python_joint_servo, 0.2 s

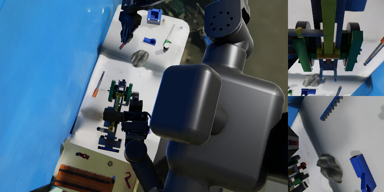R joints -58 -74 95 -90 130 -5 -48, 349 -316 85, 2 68 -73, -91 32 26, 9. L joints 9 20 -41 -109 86 31 36, 229 -95 33, 25 -68 -69, 10 -69 71, 15. Camera 124 99 1150, 6 -18 -98, -95 -32 0
right.servo_j([-1.013, -1.295, 1.655, -1.573, 2.271, -0.083, -0.844])
right.gripper.move(0.009)
left.servo_j([0.156, 0.349, -0.711, -1.895, 1.494, 0.543, 0.625])
left.gripper.move(0.015)

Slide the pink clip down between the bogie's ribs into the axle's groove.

right.servo_j([-1.043, -1.243, 1.617, -1.642, 2.023, -0.357, -0.745])
right.gripper.move(0.000)
left.gripper.move(0.000)
